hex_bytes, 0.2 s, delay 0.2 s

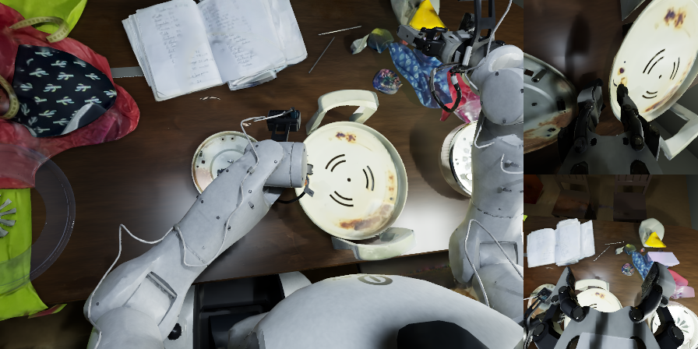R 431 535 431, -15 56 82, 98 -2 20, 120. L 258 820 221, 41 88 22, 91 -41 -8, 22. Camera 858, 21 95 24, 98 -22 0

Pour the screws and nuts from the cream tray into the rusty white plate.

80080080080080080000087B841625800800800D14
